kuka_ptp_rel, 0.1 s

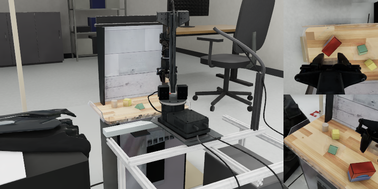R joints -28 -3 32 1 61 -24, 226 -118 126, -1 0 -100, 7 100 0, 29. Camera -836 561 436, 85 -44 -29, -46 -89 -1

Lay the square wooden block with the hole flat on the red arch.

PTP_REL {A1 -0.23, A2 -0.45, A3 0.91, A4 0.01, A5 -0.33, A6 -0.27}
GRIP(17.2)
